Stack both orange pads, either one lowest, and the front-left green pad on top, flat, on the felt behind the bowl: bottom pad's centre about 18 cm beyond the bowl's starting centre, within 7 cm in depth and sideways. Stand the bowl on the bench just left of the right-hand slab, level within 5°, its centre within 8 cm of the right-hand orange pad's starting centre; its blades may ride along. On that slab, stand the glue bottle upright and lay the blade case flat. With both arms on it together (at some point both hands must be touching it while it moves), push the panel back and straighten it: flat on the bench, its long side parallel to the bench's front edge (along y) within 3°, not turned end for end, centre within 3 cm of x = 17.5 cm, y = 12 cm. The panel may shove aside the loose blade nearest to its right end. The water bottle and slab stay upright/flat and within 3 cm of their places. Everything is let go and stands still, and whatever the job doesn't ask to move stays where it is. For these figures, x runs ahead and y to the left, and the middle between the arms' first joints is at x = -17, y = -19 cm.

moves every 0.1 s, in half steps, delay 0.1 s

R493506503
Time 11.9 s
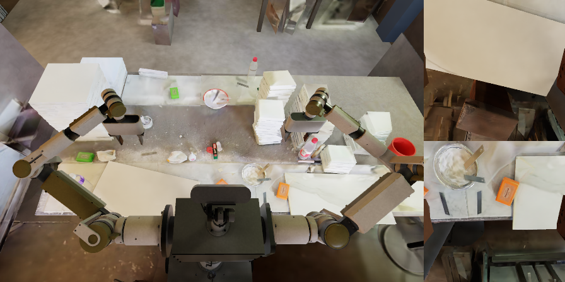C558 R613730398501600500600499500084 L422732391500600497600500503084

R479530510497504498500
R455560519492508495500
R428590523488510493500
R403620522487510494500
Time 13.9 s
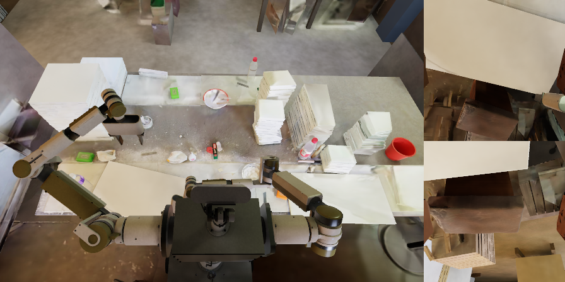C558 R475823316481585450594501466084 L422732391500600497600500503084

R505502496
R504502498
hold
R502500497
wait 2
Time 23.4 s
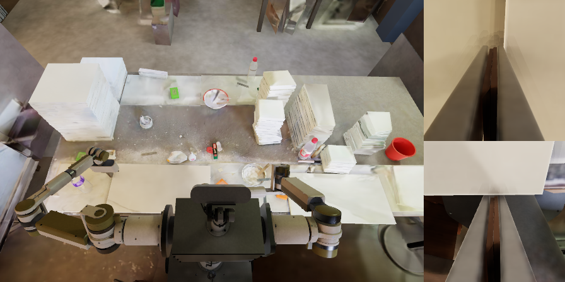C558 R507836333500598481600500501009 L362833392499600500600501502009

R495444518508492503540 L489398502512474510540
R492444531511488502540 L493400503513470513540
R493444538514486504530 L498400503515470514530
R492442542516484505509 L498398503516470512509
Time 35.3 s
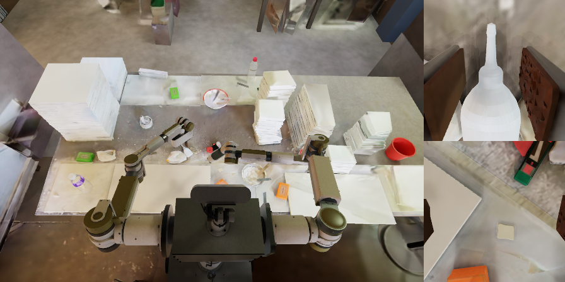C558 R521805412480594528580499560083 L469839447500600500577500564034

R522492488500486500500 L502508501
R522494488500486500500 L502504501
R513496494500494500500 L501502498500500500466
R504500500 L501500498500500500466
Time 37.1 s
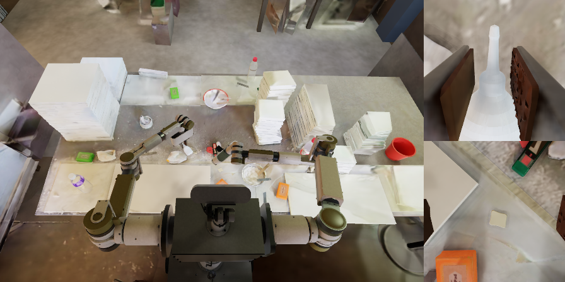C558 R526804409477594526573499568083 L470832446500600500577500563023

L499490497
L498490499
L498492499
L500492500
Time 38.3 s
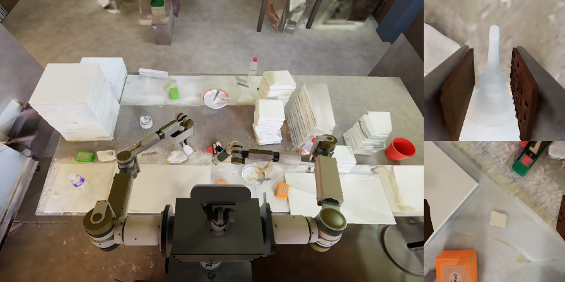C558 R526804409477594526573499568083 L470828445500600500577500563022

L501494498
L498496499
L498496499
L500494500
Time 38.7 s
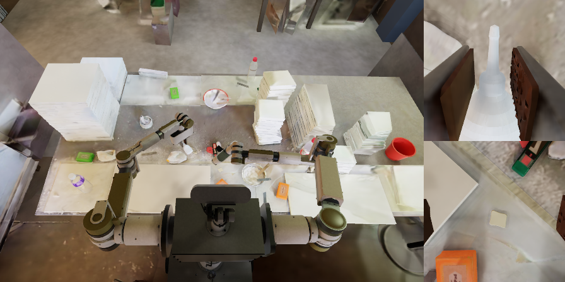C558 R526804409477594526573499568083 L470827445500600500577500563022

L500494500
hold
hold
hold
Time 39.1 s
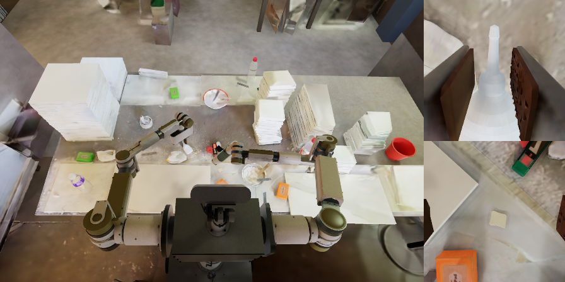C558 R526804409477594526573499568083 L470826445500600500577500563022

hold
L502498494506502502490
L502496489513506501490
L501494484519512503490
L499494478523512505490
L501494477522512502490
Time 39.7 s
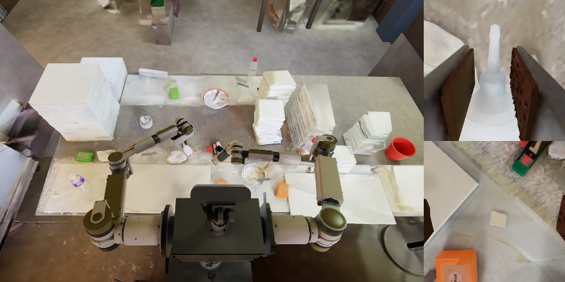C558 R526804409477594526573499568084 L471824442498599512581494559022

L499492478524514503490
L499492478524514503490
L501494477522514502490
L501494477524514503490
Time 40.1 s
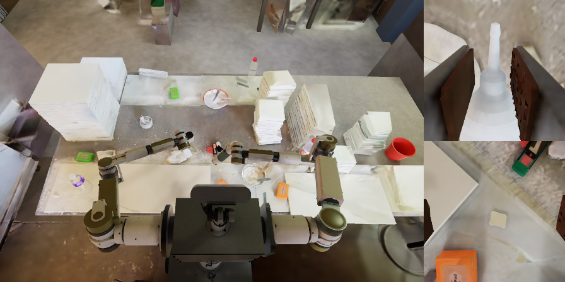C558 R526804409477594526573499568084 L471822438499595530586486548023

L501494477524512503490
L502494475524512503490
L504494474523514505490
L502494475523514505490
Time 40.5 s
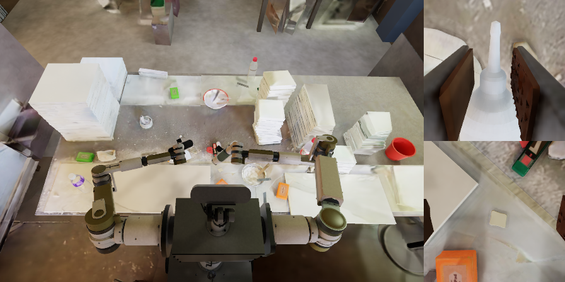C558 R526804409477594526573499568084 L472820434500588548591480536023

L502494475522512502490
L501494477522512502490
L501494477524514503490
L502494475524514503490
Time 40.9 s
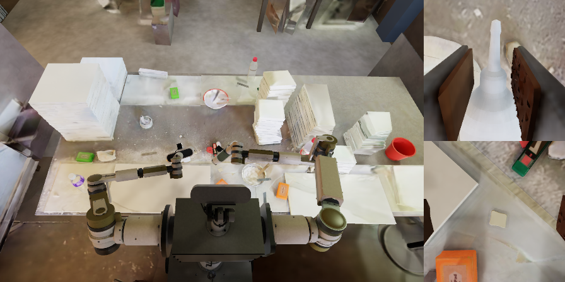C558 R526804409477594526573499568084 L473818429503577563595477522024

L502496475524512503490
L502496475524512503490
L502496475521512504490
L502496475521512504490
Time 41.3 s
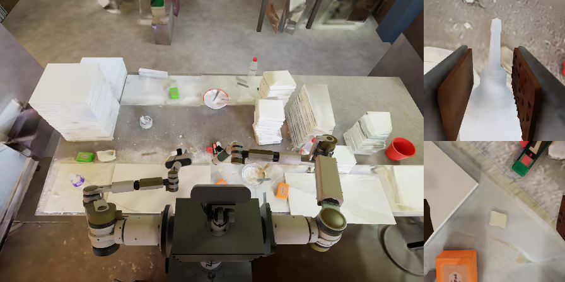C558 R526804409477594526573499568084 L473815424509564576597477508024

L502494475524514503490
L501494477524514503490
L499496476523512505490
L502496475523512505490
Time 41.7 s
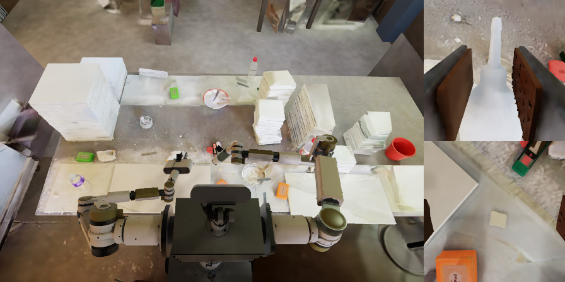C558 R526804409477594526573499568084 L474813420516549586598479494025

L502494475524512503490
L499498487512506503490
L499500487511506502490
L503494483518510502490
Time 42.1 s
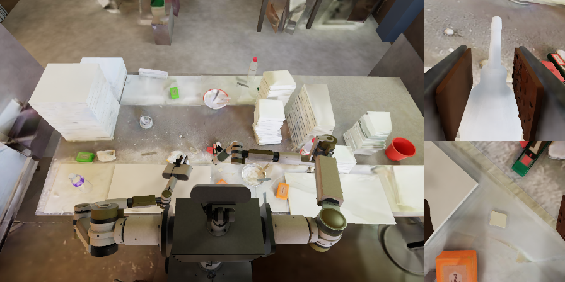C558 R526804409477594526573499568084 L475811415522537591597482484025

L500498486514508504490
L499498487512508503490
L500498486515508502490
L500502486515508502490
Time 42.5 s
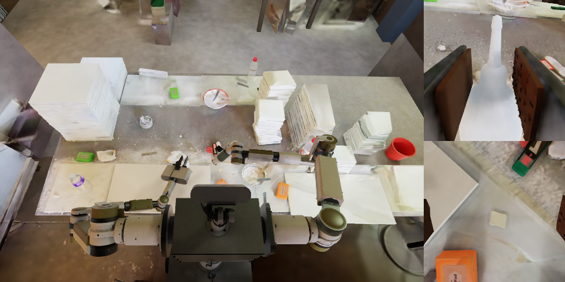C558 R526804409477594526573499568084 L476810412527526593596486476025

L501502491509504501490
L500502493508504503490
L502500489511506502490
L499500490511506502490
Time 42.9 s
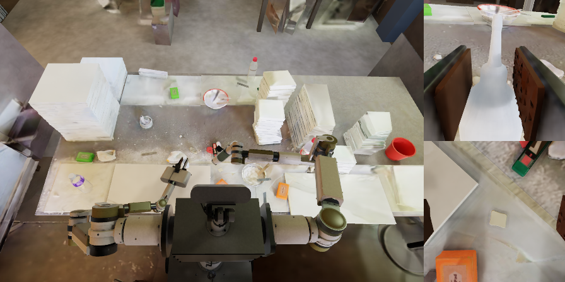C558 R526804409477594526573499568084 L476810410531518593595489470026

L501500491509506501490
L500500493506504502490
L502500494506502502490
L502500494509504501490
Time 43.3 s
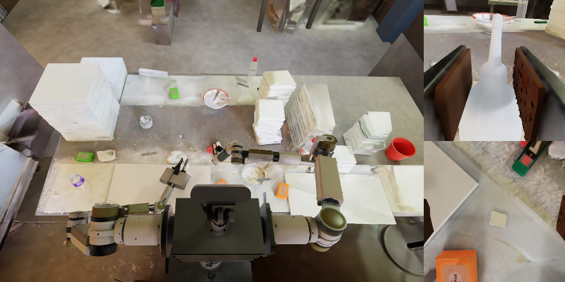C558 R526804409477594526573499568084 L476810408534513593594492466026

L502502494506504502490
L500502493506502502490
L502500494506504502490
L500500496504504500490
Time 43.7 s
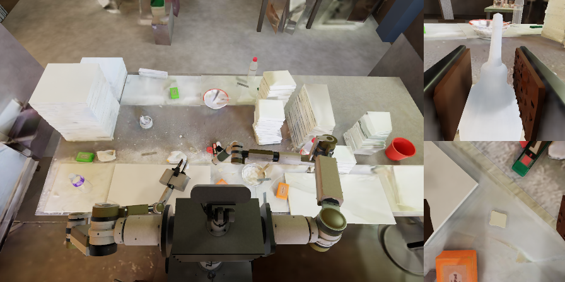C558 R526804409477594526573499568084 L477810407537508593593495464026

L500500496504502500490
L500500496504502500490
L500500496
L500500496504502500490
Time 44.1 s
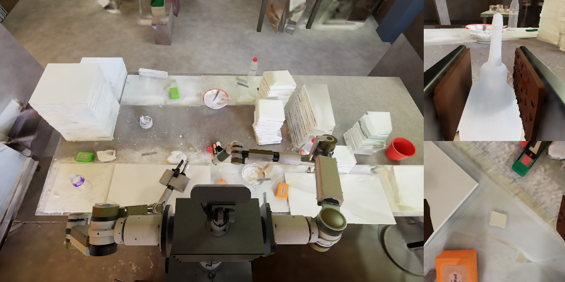C558 R526804409477594526573499568084 L477810406539505592592496462026

L500500496506502502490
L500500496503502502490
L500500496504504500490
L500500496504504500490
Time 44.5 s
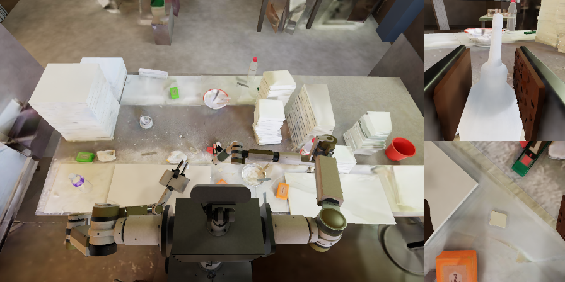C558 R526804409477594526573499568084 L477809405540502592592498460026

L500502496504502500490
hold
hold
hold
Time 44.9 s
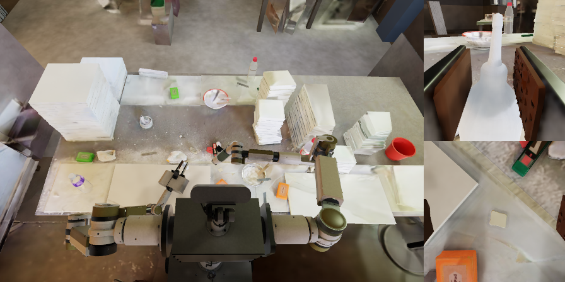C558 R526804409477594526573499568084 L477810405541500591591500459026

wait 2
L500506500497500501490
L499514502494500501490
L499516502493500500490
L500516500493500500490
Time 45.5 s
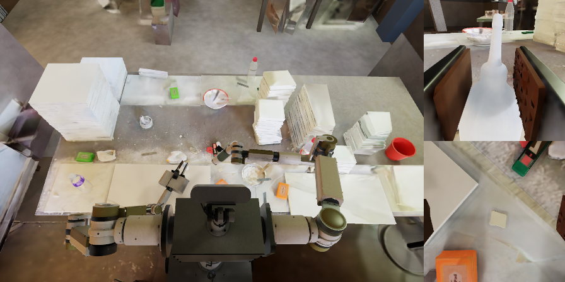C558 R526804409477594526573499568084 L477812405541502591591498459026

L500516500
L499516502
L500514500
L500512500
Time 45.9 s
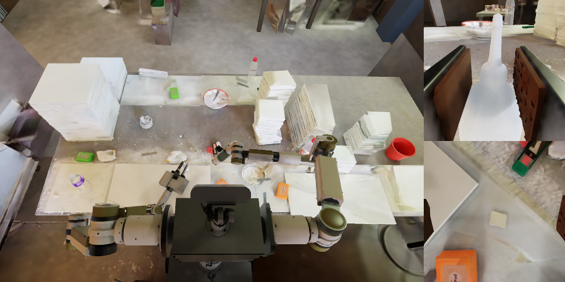C558 R526804409477594526573499568084 L477815405541505591591498459026

L500508500
L500504500
L500502500500500500527
L500500500500500500527
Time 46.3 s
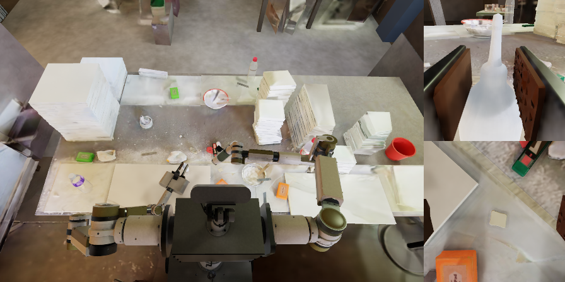C558 R526804409477594526573499568084 L477816405541505591591498459031

L500500500498500499516
hold
hold
hold
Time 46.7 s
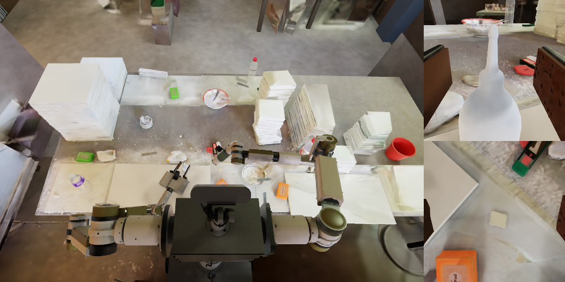C558 R526804409477594526573499568084 L477817405541505591591497459053

L498484492
L494468484
L478446486498494499532
L466430490495486497532
L454430509490476494511
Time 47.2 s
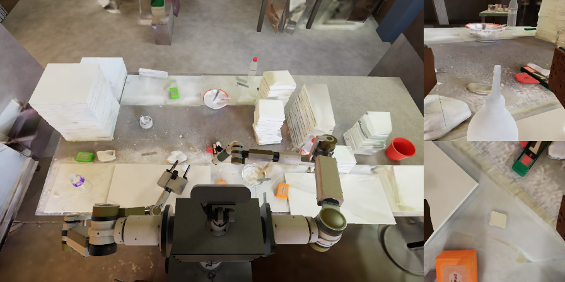C558 R526804409477594526573499568084 L474808403538506592592496462079

L445434527485470493500
L451440528486468491500
L458446525486468491500
L483472513492484495500
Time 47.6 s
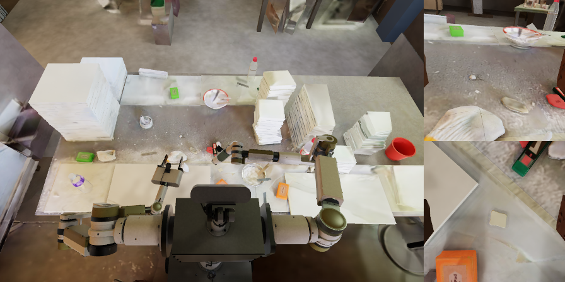C558 R526804409477594526573499568084 L461795407516514598598489486084

L501492503
hold
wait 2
L496504502499498502500
L481516514496494502500
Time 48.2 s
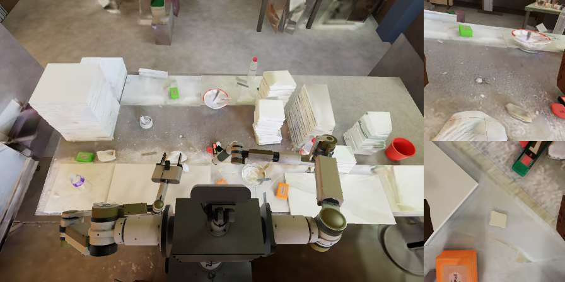C558 R526804409477594526573499568084 L460792408512516598599487490084

L461532528493490503500
L442546539490486505500
L421556550486480508500
L401560556486476508500
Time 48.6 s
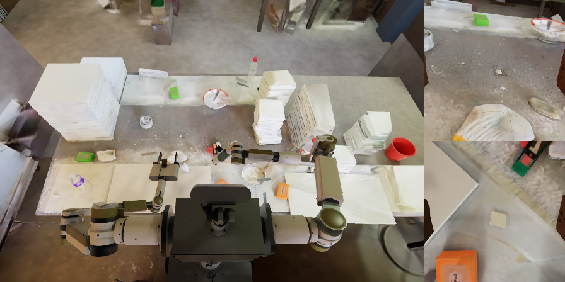C558 R526804409477594526573499568084 L451800415503523597599490500084

L382562560483472508500
L360562561481466507500
L343558557482462505500
L329550553482458505500
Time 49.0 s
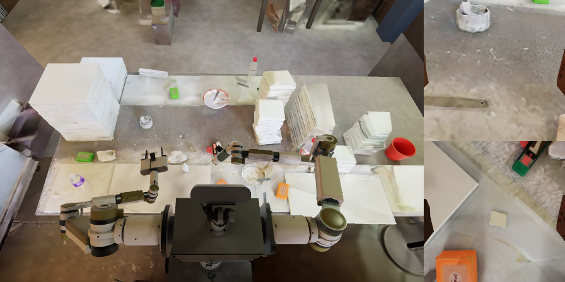C558 R526804409477594526573499568084 L423815428479536591597497524084

L321540543482454503500
L316530533484452499500
L316518521487450499500
L322510508489448495500
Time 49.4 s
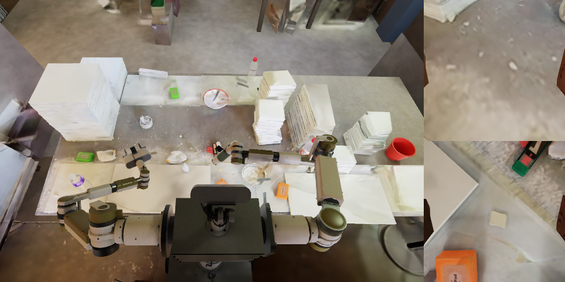C558 R526804409477594526573499568084 L384824436449547572583504556084

L334504497489448491500
L346496485492448490500
L363490477494450487500
L381488472495452485500
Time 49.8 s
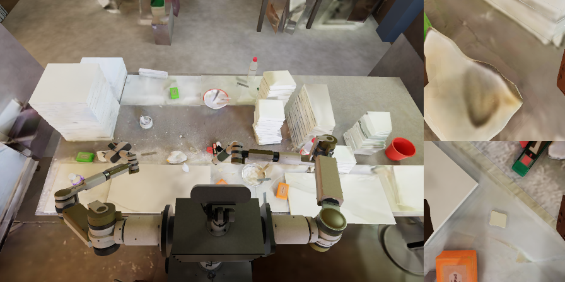C558 R526804409477594526573499568084 L348826434429557543554505584084

L398486471497456486500
L418486472500460486500
L434488473500464486500
L451488476501472487500
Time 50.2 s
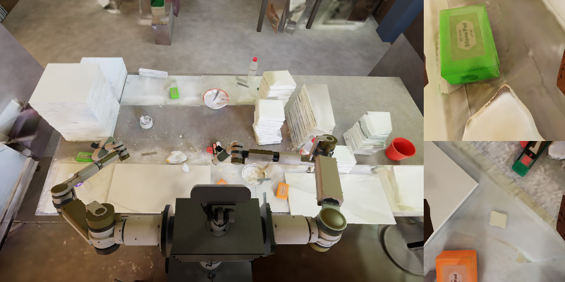C558 R526804409477594526573499568084 L328824427427566517525503597084

L465490480502478489500
L475494487501482491500
L487496494502490494500
L497498498
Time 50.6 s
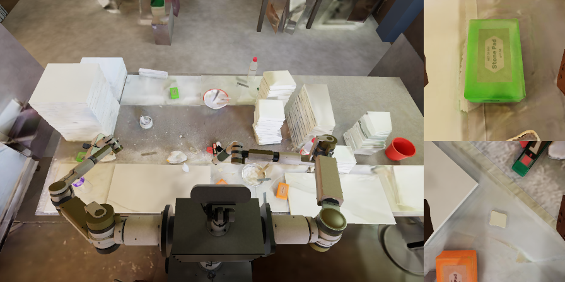C558 R526804409477594526573499568084 L320822423430571506509501600084

hold
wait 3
R479500499500496500500
R429502496500490500500
R372502485500482500500
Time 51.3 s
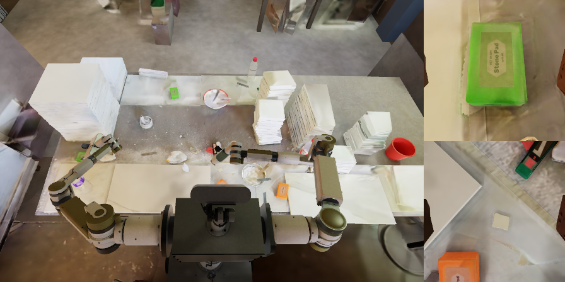C558 R522804409477594525572499569084 L320822423430571506508500600084

R334498471500476500500
R327492455500476500500
R352488449499478502500
R403490462499486502500
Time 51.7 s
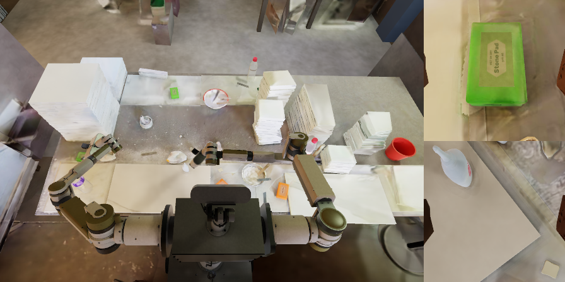C558 R489803403473594521560499580084 L320822423430571506508500600084

R461496483
R493500496
hold
hold
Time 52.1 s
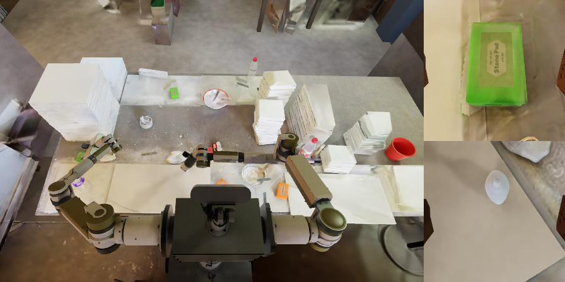C558 R481802399471594519556500583084 L320822423430571506508500600084

hold
R499510502500500500484
R498518503500500500484
R498520503500500500494
R498522503
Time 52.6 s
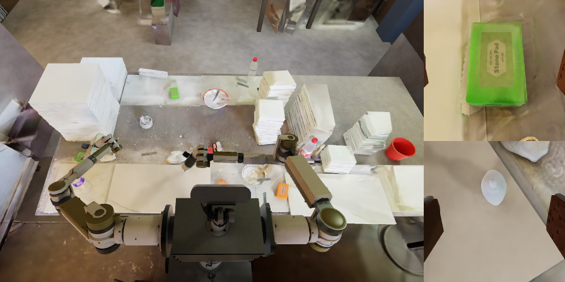C558 R481805400472594520557500582069 L320822423430571506508500600084

R498522503
R499522502
R498522503
R496520502
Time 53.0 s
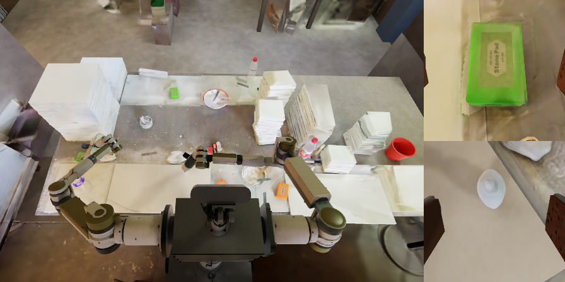C558 R480809401472594520557500582068 L320822423430571506508500600084

R496520502
R496522502
R496522502
R493520503
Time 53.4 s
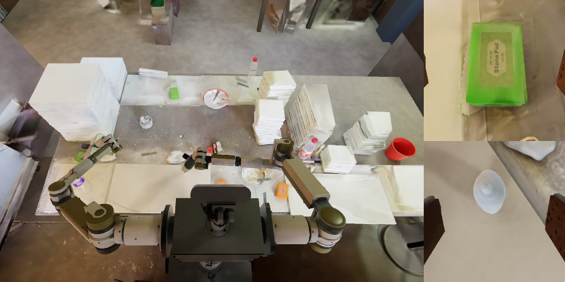C558 R480814402472594520557500582068 L320822423430571506508500600084

R493520503
R493520503
R493520503
R494520501
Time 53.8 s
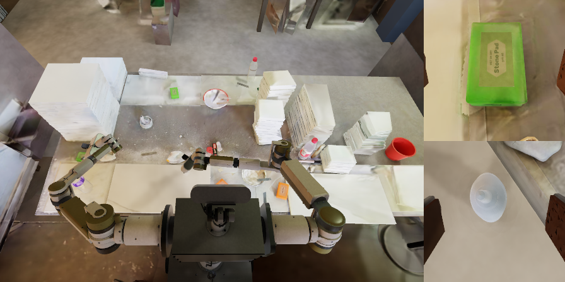C558 R478818403472594520557500582068 L320822423430571506508500600084

R494520501
R493522503
R493522503
R493520503
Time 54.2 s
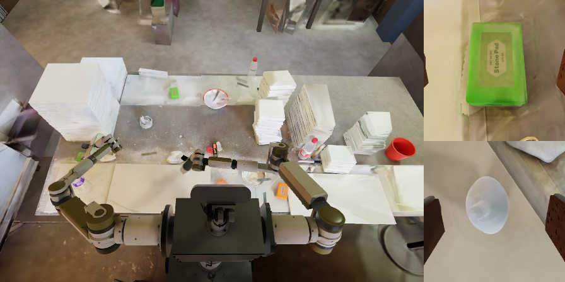C558 R477822404472594520557500582068 L320822423430571506508500600084

R493518503
R496518502
R496514502
R497512501
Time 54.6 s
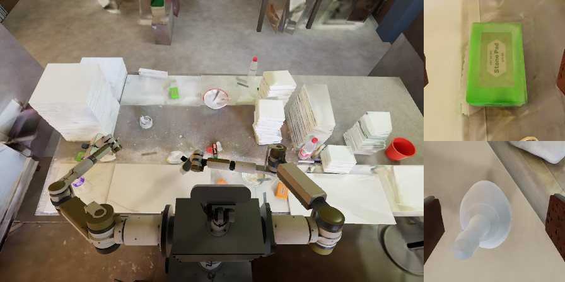C558 R476826405472594520557500582068 L320822423430571506508500600084

R497508501
R497504501
R500502500500500500460
R500500500500500500460
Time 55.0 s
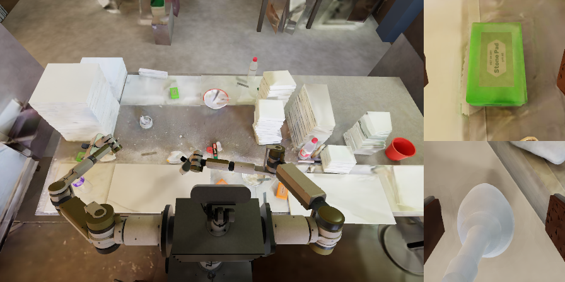C558 R475827405472594520557500582057 L320822423430571506508500600084

R500500500500500500460
R500500500500500500468
R500500500500500500472
R500500500500500500472
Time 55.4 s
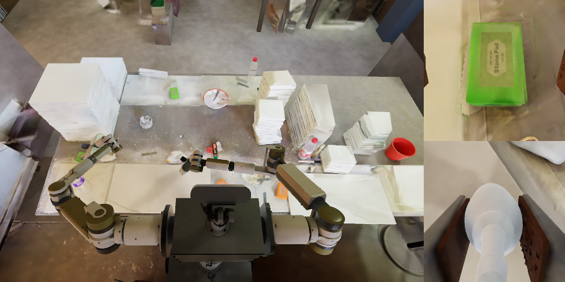C558 R475828405472594520557500582029 L320822423430571506508500600084

R500500500500500500472
R500482500
R500464500
R518440502500510500490
R535424501500520500490
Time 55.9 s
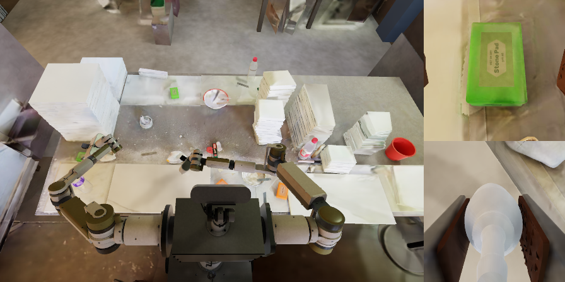C558 R476822404472594520558500581029 L320822423430571506508500600084

R551424502503528499490
R561428501503534499490
R565430498500534500490
R567430499500534500490
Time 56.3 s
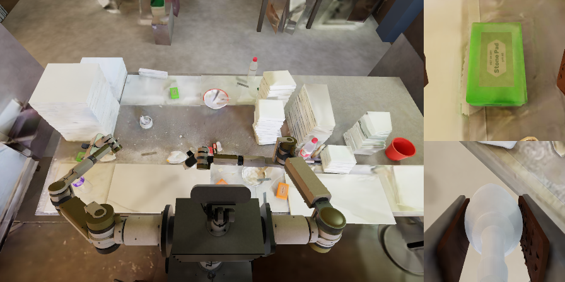C558 R487807404478594526575500566029 L320822423430571506508500600084

R564430500502536501490
R564428500502536501490
R557436500501534498490
R550444503501536498490
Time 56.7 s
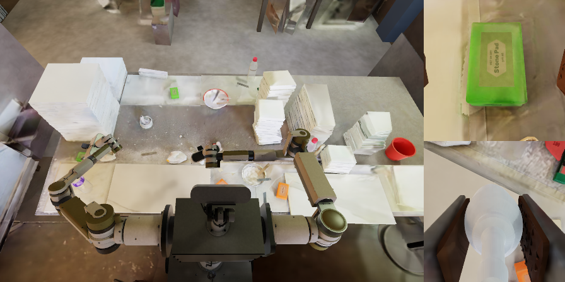C558 R502792403486594531591500542029 L320822423430571506508500600084

R527468503502520501490
R503490502
hold
hold
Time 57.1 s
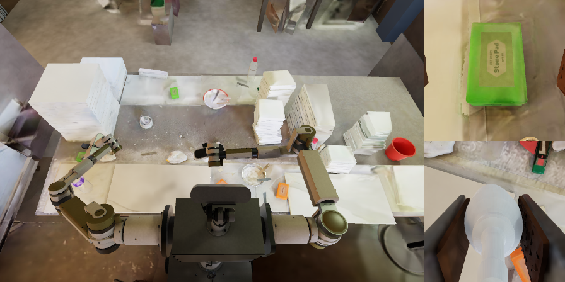C558 R506786403490594533595500530029 L320822423430571506508500600084

hold
R507502504
R524510515497506501490
R549520531496514502490
R573528546495520504490
R598538555495526504490
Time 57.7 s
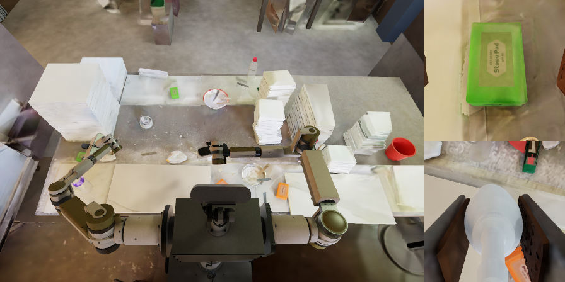C558 R514789408490594532597502524029 L320822423430571506508500600084

R622548561495532504490
R647556560494536506490
R671560556492538505490
R690564547493542503490
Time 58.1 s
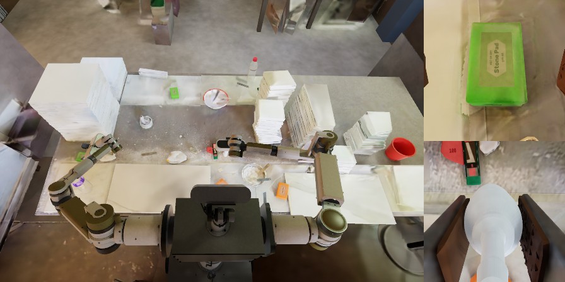C558 R541800420494595530600507500029 L320822423430571506508500600084

R708566534493544503490
R721566517494546501490
R729562501496548500490
R736558481497546498490
